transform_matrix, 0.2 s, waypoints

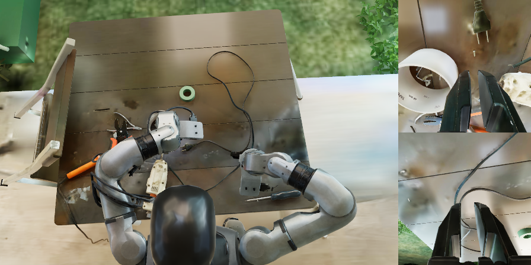R 236 -154 98, 24 -3 -97, 14 99 0, 13. L 309 64 62, 1 1 -100, -100 -5 -1, 9. Camera 33 -22 976, 31 1 -95, -2 -100 -1
right matrix: -0.959 0.142 0.244 0.236 0.138 0.990 -0.034 -0.154 -0.246 0.001 -0.969 0.098; gripper: 0.013
left matrix: 0.047 -0.999 0.007 0.309 -0.999 -0.046 0.007 0.064 -0.007 -0.007 -1.000 0.062; gripper: 0.009

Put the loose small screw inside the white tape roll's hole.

right matrix: -0.960 0.141 0.240 0.235 0.137 0.990 -0.034 -0.154 -0.243 0.000 -0.970 0.097; gripper: 0.012
left matrix: 0.044 -0.999 0.002 0.308 -0.999 -0.044 -0.007 0.063 0.007 -0.002 -1.000 0.061
